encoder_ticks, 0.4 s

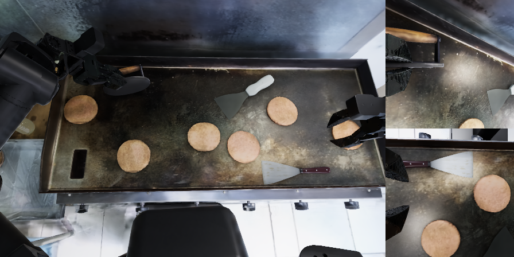R joints -57 -101 46 -114 -19 15 89, 337 -451 173, 0 17 -99, 100 1 0, 40. L joints -73 55 -58 -99 27 51 -66, 541 192 117, 18 -55 -82, -96 -26 -3, 8. Camera 150 1 801, 31 -5 -95, -2 -100 5
1404,895,2575,749,1827,2224,3064,40,1222,2678,1385,926,2354,2626,1296,8

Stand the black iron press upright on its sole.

1404,895,2575,749,1827,2224,3064,40,1408,2800,1473,703,2360,2566,1521,0
